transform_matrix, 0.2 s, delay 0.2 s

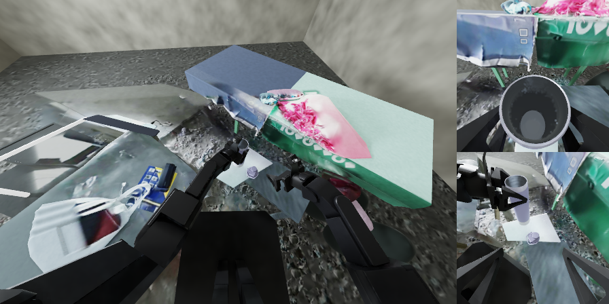R 422 -194 274, 65 41 -64, 53 -85 0, 99. L 568 -57 231, 68 -63 -36, -68 -74 2, 65. Base. Camera 218 26 790, 50 -2 -87, -1 -100 1
right matrix: 0.542 0.531 0.652 0.422 0.340 -0.848 0.407 -0.194 0.769 0.001 -0.640 0.274; gripper: 0.099
left matrix: 0.277 -0.676 0.683 0.568 -0.232 -0.737 -0.635 -0.057 0.933 0.017 -0.361 0.231; gripper: 0.065
base: 0.000 0.000 0.000

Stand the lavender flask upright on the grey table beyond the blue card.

right matrix: 0.542 0.529 0.653 0.422 0.339 -0.849 0.406 -0.195 0.769 0.001 -0.639 0.274
left matrix: 0.272 -0.654 0.706 0.569 -0.223 -0.756 -0.615 -0.030 0.936 0.010 -0.352 0.280; gripper: 0.025
